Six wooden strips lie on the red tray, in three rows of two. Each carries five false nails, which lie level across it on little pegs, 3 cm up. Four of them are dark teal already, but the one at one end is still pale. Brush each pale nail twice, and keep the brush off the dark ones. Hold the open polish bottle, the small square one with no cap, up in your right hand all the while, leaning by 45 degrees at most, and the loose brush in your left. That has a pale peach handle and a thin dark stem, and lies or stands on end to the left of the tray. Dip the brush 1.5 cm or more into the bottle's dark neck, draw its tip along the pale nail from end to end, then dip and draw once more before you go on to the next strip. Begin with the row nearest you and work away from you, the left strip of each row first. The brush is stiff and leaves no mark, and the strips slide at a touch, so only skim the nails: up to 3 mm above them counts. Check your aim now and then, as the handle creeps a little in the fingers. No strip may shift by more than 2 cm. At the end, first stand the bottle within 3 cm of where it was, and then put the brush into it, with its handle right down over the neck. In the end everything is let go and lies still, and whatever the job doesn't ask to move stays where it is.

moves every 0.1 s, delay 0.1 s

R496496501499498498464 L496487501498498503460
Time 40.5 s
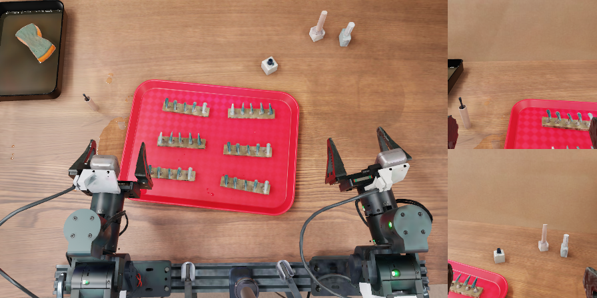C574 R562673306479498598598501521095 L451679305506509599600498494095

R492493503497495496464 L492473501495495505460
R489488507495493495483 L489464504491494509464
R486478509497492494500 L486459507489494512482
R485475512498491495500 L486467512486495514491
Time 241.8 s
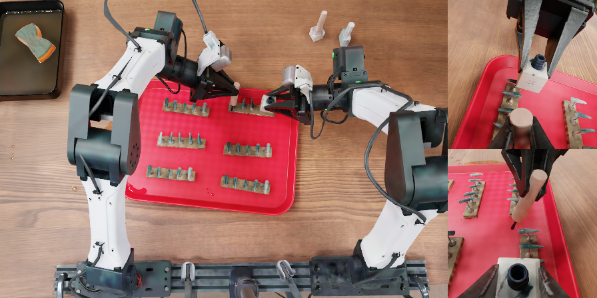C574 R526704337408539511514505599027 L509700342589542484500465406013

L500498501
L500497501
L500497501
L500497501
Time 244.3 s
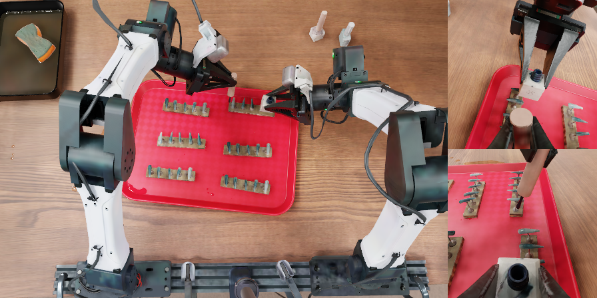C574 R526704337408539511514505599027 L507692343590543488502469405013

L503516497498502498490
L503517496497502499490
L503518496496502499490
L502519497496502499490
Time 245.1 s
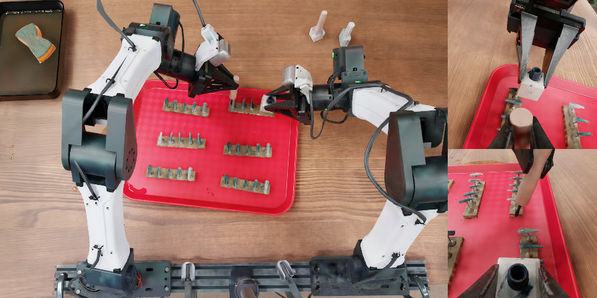C574 R526704337408539511514505599027 L509694343590542487500470405013

L501518497495501500490
L501517498495501500490
L501517498495501500490
L500517498496501500490
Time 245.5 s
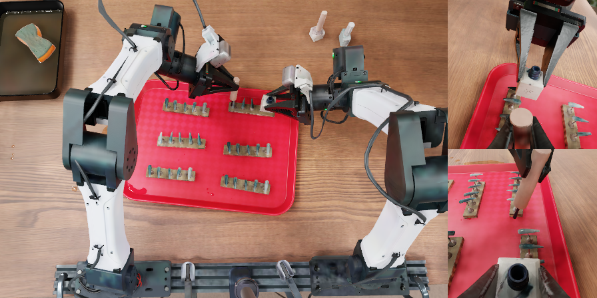C574 R526704337408539511514505599027 L509695342590542486500469405013

L500513499497501500490
L500506499
hold
hold
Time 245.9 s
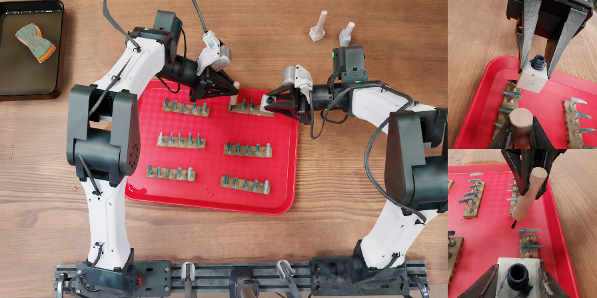C574 R526704337408539511514505599027 L509699342589542484500466406013

hold
L501497504501499499490
L502496508502498499490
L502496509
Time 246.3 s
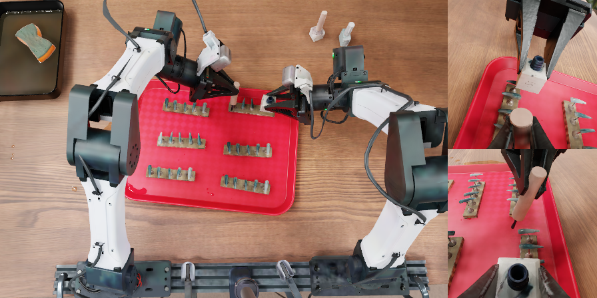C574 R526704337408539511514505599027 L509699342590541484499467406013

L502496510502497500490
L502496511503497500490
L502496510502498500490
L501496507502498500490
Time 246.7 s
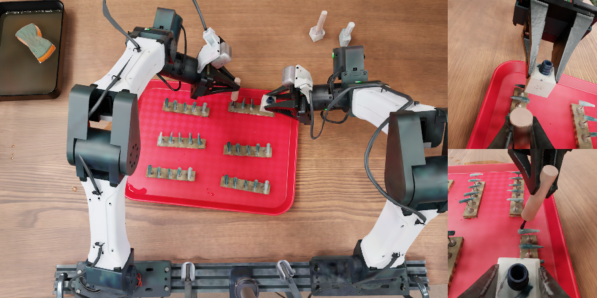C574 R526704337408539511514505599027 L509699344590541487500470405013

L502496509503498500490
L502496509505499499490
L501496508507500499490
L501496508508501499490
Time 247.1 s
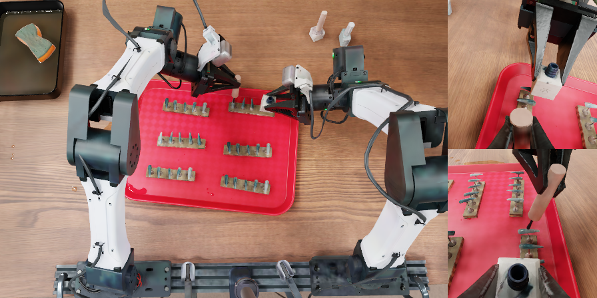C574 R526704337408539511514505599027 L510698346591541489500473404013

L501496507508501499490
L501496508509501499490
L502495509509501499490
L502495509507500499490
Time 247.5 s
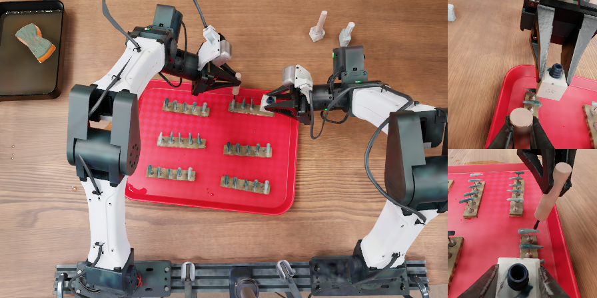C574 R526704337408539511514505599027 L510698347591541490499478402013

L502495510505498499490
L503473507506500499490
L503452502506501498490
L509437496509504497490
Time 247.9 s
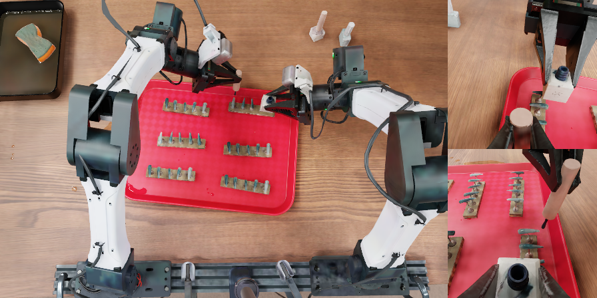C574 R526704337408539511514505599027 L510696348591540491499481402013

L515429489513505496490
L520437482513506495490
L522450478511506496490
L521465481508505496490
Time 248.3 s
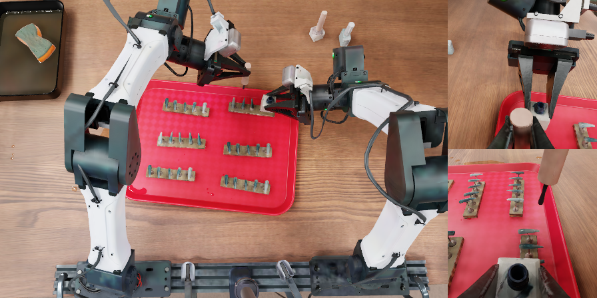C574 R526704337408539511514505599027 L516682344592538488493487401013

L520475483506504497490
L518483487505502498490
L516487490504501499490
L512493493501500500490
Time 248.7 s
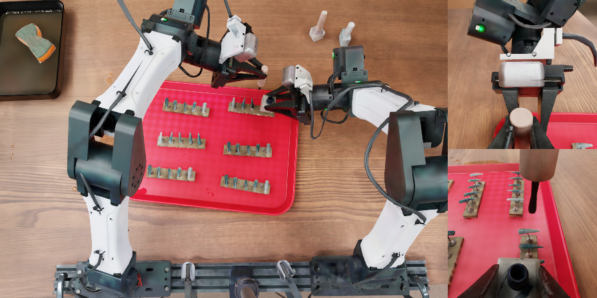C574 R526704337408539511514505599027 L523678340592536485486495401013

L508498496
L506501498499499501490
L505501497501501499490
L505500497503503497490
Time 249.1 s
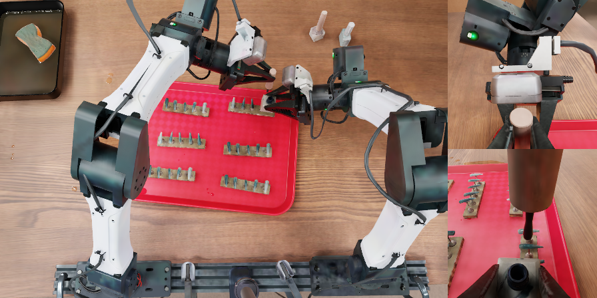C574 R526704337408539511514505599027 L527678339592536484484496401013

L504503497502502498490
L503507497
L502508498
L501510497498501501490
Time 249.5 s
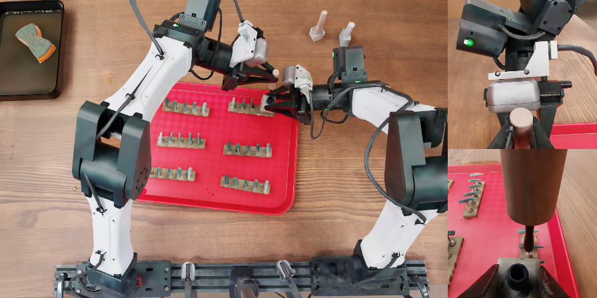C574 R526704337408539511514505599027 L528678338592534483482499402013

L501511497
L501510498498501501490
L501506498
L500503499
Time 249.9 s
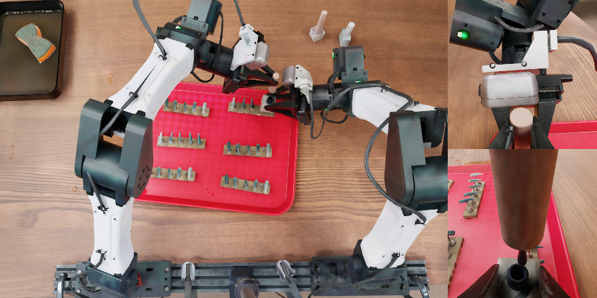C574 R526704337408539511514505599027 L528681338592534481481497402013

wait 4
L500504501499499501490
L499506501
L499509502497499501490
L499511503497499502490
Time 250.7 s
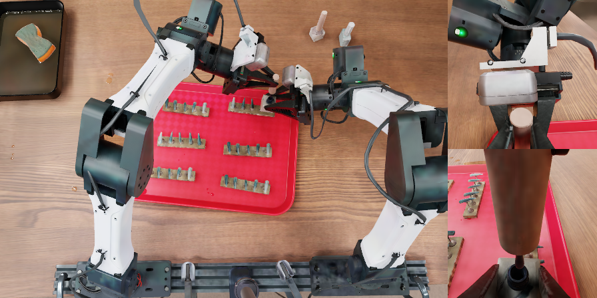C574 R526704337408539511514505599027 L528681338592534481481496402013

L499512503497499502490
L499510502497499501490
L499507502
L499507501
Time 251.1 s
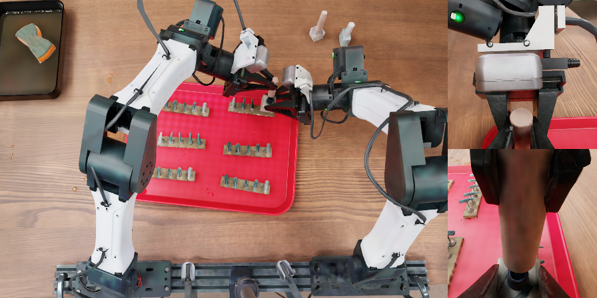C574 R526704337408539511514505599027 L528685338592535480481493402013

L500509501498499501490
L500510499497500501490
L500509499497500501490
L500506499
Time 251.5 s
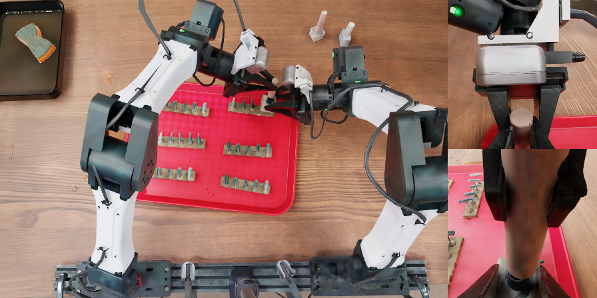C574 R526704337408539511514505599027 L529687338591535479481492402013

L500502499
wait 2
L500489499502499500490
L499477498505499498490
L499467497507499497490
L498456496510499497490
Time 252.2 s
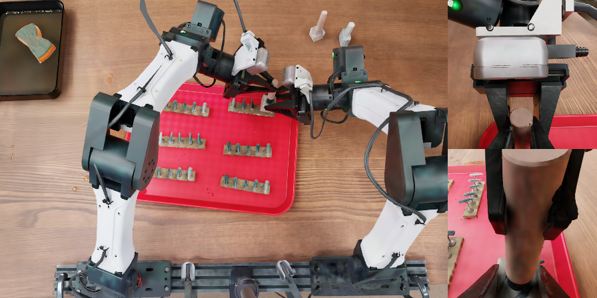C574 R526704337408539511514505599027 L529687338591535479481492402013

L498456496510499497490
L498463497508500497490
L486479505502496501490
L474488514497493504490
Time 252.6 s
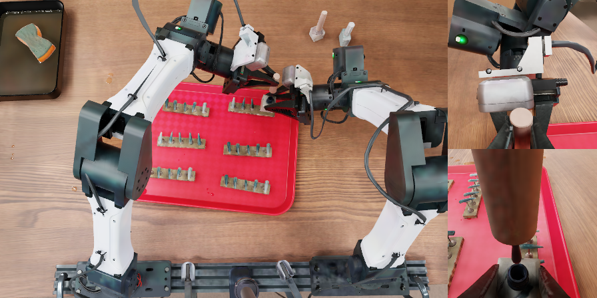C574 R526704337408539511514505599027 L528679337592534481481498402013

L472489520499492505490
L465496525498490506490
L462510523495489507490
L469514518495491507490
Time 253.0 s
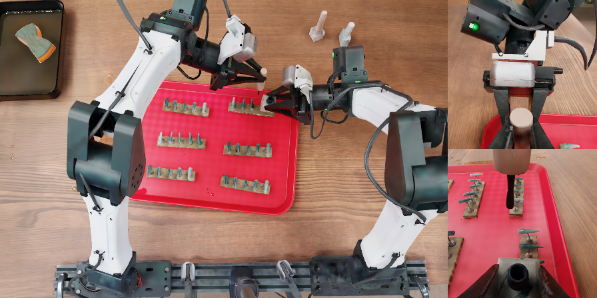C574 R526704337408539511514505599027 L521678339592536483488486402013

L471523513492492507490
L473529507488492508490
L477526506490493507490
L478527505491493507490
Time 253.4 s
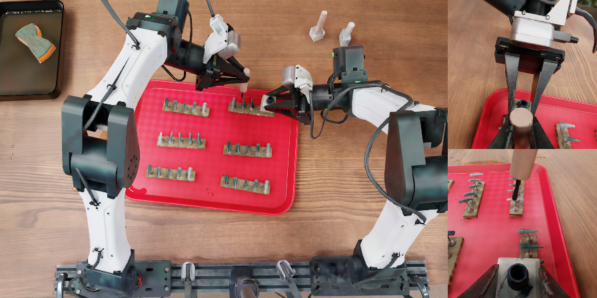C574 R526704337408539511514505599027 L513684342591540486496475403013

L480526505491494506490
L481526506492494505490
L483526508494494505490
L485522505495495505490
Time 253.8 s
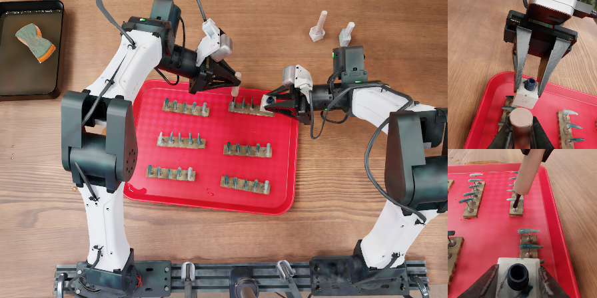C574 R526704337408539511514505599027 L509690343590542486500468405013

L487519505496495504490
L494514503499498502490
L499511500501500500490
L503508499503502499490
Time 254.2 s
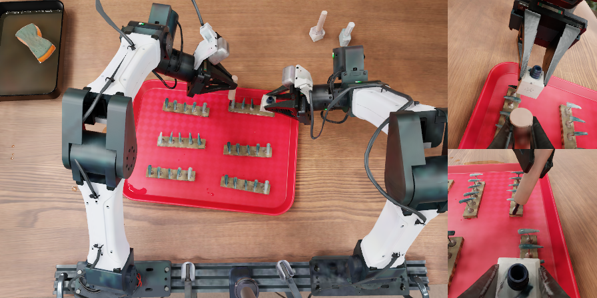C574 R526704337408539511514505599027 L508694343590542487502465406013

L503506498503502498490
L503507498502502498490
L503508497500502499490
L502508497
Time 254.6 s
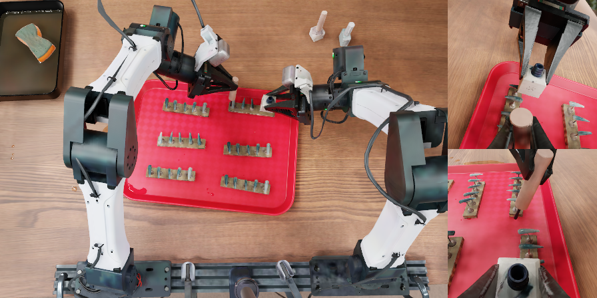C574 R526704337408539511514505599027 L508696343590542486501467406013

L502508497
L501508497499501500490
L501507497
L500505498
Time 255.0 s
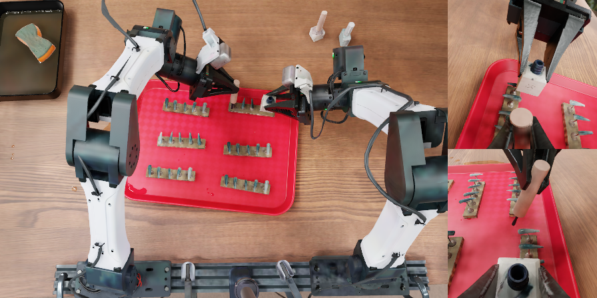C574 R526704337408539511514505599027 L509698342590542485500465406013

L500503498
L500502499
L500502499
L500502499
L500501499
hold
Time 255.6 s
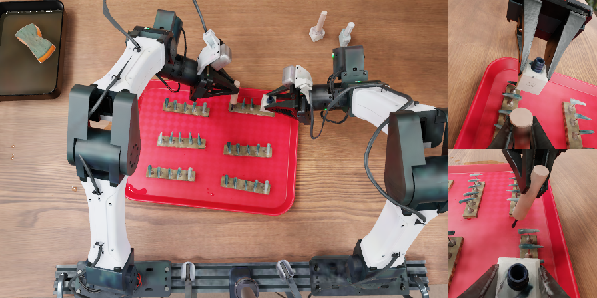C574 R526704337408539511514505599027 L509698342590541484500465406013

hold
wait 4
L500499502504501499490
L501497504508502499490
L501497506508501499490
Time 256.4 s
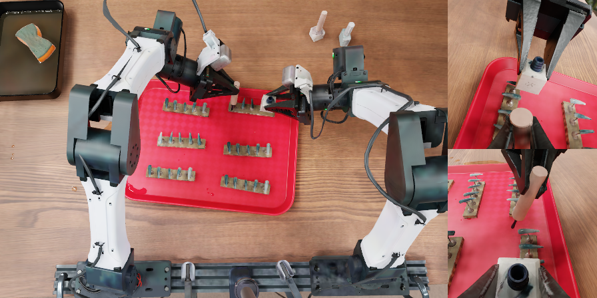C574 R526704337408539511514505599027 L509699342590541484499466406013

L502497508506499499490
L501497508504499500490
L501496507502498500490
L501495509503498500490
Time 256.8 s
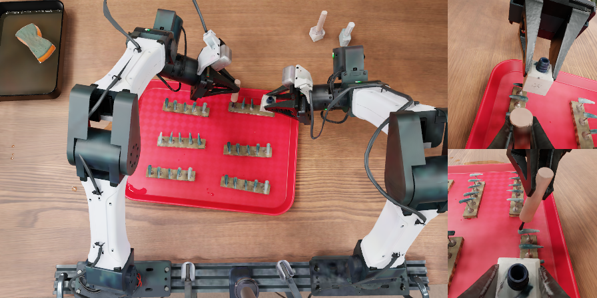C574 R526704337408539511514505599027 L509699343590541486498472404013

L502495509504498499490
L501495508506499499490
L501495507507500499490
L501495507507501500490
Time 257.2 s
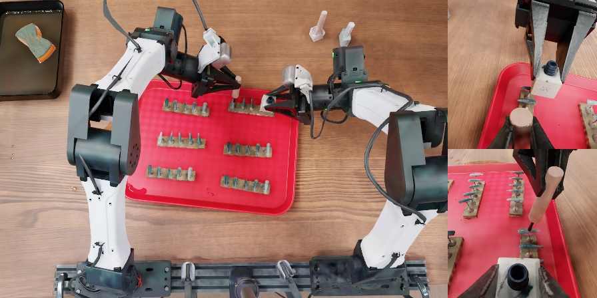C574 R526704337408539511514505599027 L510699345591540489498477403013

L500495507508501500490
L501494508509501500490
L501494510510501499490
L501494511508500500490
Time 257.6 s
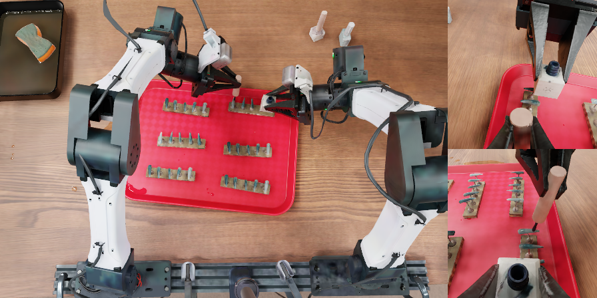C574 R526704337408539511514505599027 L510699346591540489497481402013

L501494511505498500490
R504499507499502499490 L501479513505497501490
R508496513499504498490 L501465512505495502490
R510496517499505497490 L500455513506495503490
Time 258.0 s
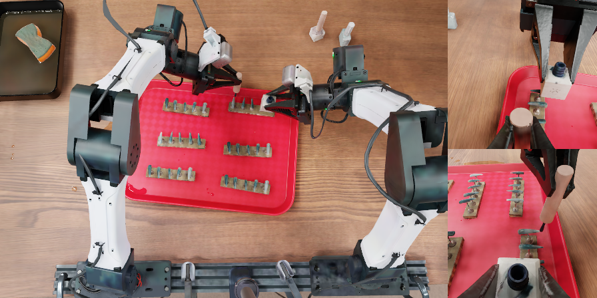C574 R526703337409539511514505599027 L511698348591540491497485401013

R511497528501507496490 L504451516510490503490
R511498538502509496490 L507450520513484503490
R509502533501508497490 L506461513507485504490
R509509531498508497490 L506469511501481501490
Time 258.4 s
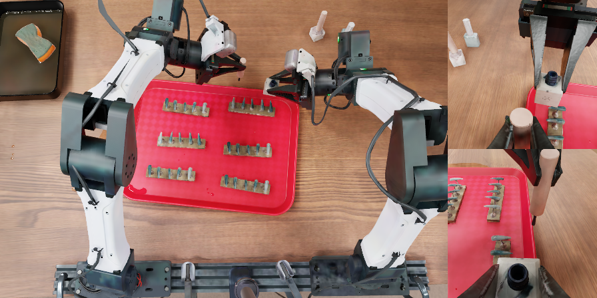C574 R528699346410540518519498598027 L513688352591540503504497400013

R510512532497508497490 L507473518503477499490
R511511541498510496490 L511477521500476496490
R513510545499511496490 L515479524497477494490
R512511535498510497490 L510485521495481495490
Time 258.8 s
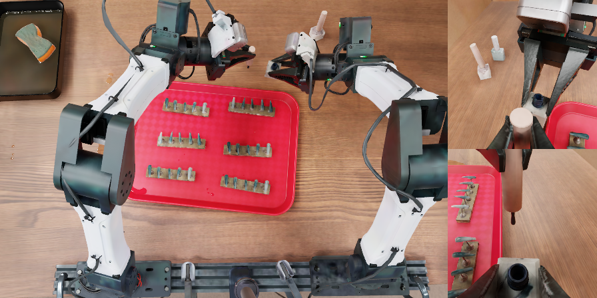C574 R529698357412542525525495597027 L518684357591536520520506402013

R512515532498510498490 L511488526495485497490
R512519533498510498490 L514488534499489497490
R510518526496508498490 L512488532502491498490
R509524518496507498490 L512494529502493499490
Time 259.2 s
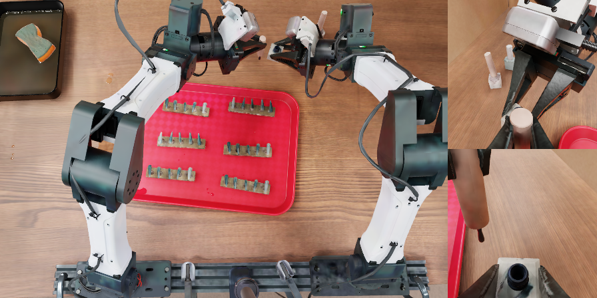C574 R531699366415542532531491595027 L523683361590533527528501404013

R507527514497505499490 L511497528503494499490
R505538506494504499490 L511498528504494499490
R504546497491504499490 L509500524503494499490
R504538496492503499490 L505494520503494499490
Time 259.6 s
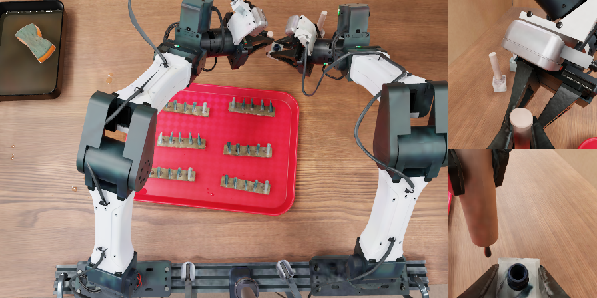C574 R531705371416543535534491594027 L528687367590533528530500405013

R503535493493502499490 L504491519504494499490
R502533494494501500490 L503490519504495499490
R502533493494501500490 L503491518504495499490
R501533492494501500490 L503492517504495499490
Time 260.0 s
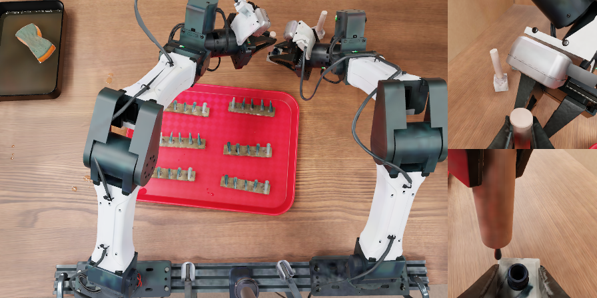C574 R531710371417543535534491593027 L530690369590533529530500405013

R498526492495499500490 L503495512504497500490
R495520493495498500490 L502496508504498500490
R494516494496497500490 L502497505504499500490
R494513495497497501490 L501497504504500500490
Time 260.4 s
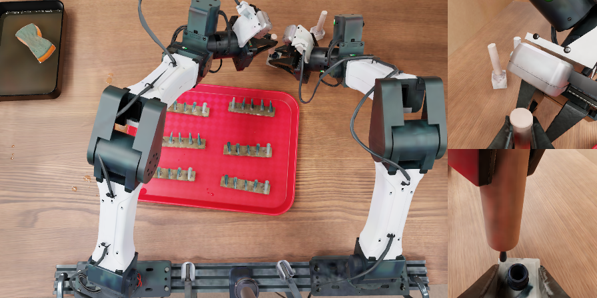C574 R531713370417544534534493594027 L530693369590533528530500405013

R494511497498497501490 L501498503504500500490
R493511497498497501490 L501501503
R493513497498497501490 L502503502502499500490
R493514496497497501490 L501503502
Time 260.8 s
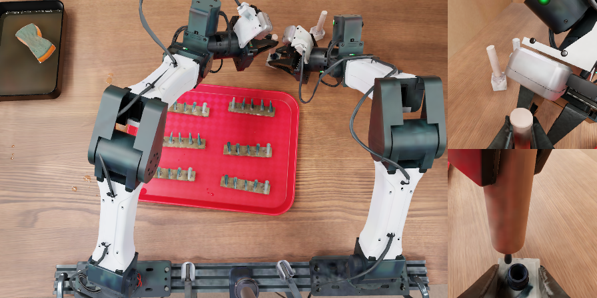C574 R531713370416544533534493594027 L531693369590533528529502404013

R494515496497498500490 L501505502500499501490
R494515496497498500490 L501505502
R494514497497498500490 L500503503
R494514497497498500490 L500501503
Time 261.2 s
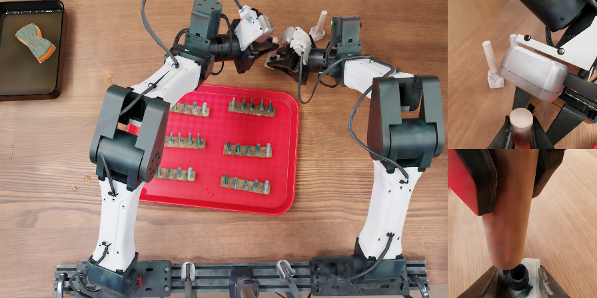C574 R530714370416544532533493594027 L532695368590533527528501404013

R495513497497498501490 L499499503
R496512497 L499499504
R496512497 L499498504
R496509497 L499498504
